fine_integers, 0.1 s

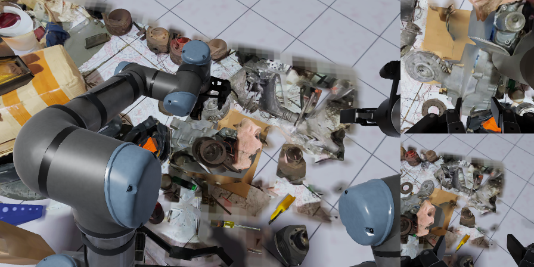R 373 -362 666, 44 -2 -90, 1 -100 3, 87. L 560 15 313, 1 -3 -100, -99 15 -1, 45. Camera 11 -25 1280, 43 3 -90, 8 -100 1
37252,-36150,66601,30330,266,7062,8707,55969,1531,31340,20320,-23751,511,4475

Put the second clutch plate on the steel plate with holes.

37252,-36151,66603,30330,267,7063,8712,46013,293,35501,21478,-22592,632,4438
